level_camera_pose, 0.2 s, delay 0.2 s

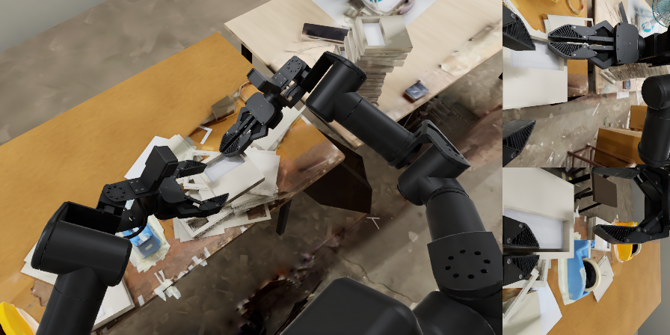R -62 770 475, -68 55 -49, -58 0 81, 10. L -76 725 363, 68 54 49, 58 0 -81, 84. Camera 948, 0 88 48, 100 0 0
R484692369432555451442500581010 L481681341568554549558500419084

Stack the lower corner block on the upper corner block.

R484692369432555451442500581000 L487691344568555549559499419084
